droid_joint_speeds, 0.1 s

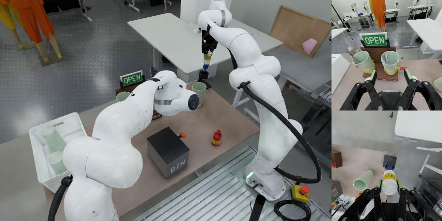R joints 9 38 -39 -55 24 85 -30, 690 -560 259, -4 3 -100, 16 -99 -3, 47. L joints -10 18 -46 -106 88 125 -104, 560 -81 247, 88 1 -48, 1 -100 0, 83. Camera -182 337 982, 59 -38 -72, -54 -84 1

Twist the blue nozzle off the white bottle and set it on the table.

[-0.05, -0.22, 0.14, -0.18, 0.32, -0.32, -0.06, 0.92, 0.26, -0.41, -0.09, -0.26, -0.25, 0.44, 0.20, 0.28]
